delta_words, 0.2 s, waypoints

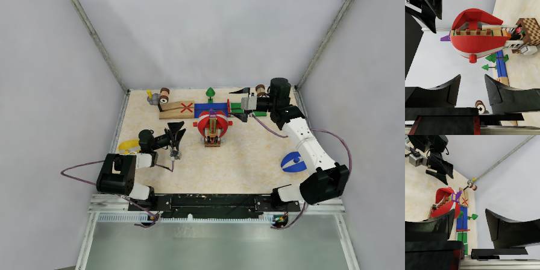R 96 620 497, -97 15 20, 4 -69 73, 78. L -124 776 481, 93 0 36, 0 100 0, 62. Camera 972, -3 87 49, 100 4 0

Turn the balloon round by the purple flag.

R left 28 up 11 near 2 tipnear 17 ccw 2 tipleft 1 open 2 L right 0 open 1
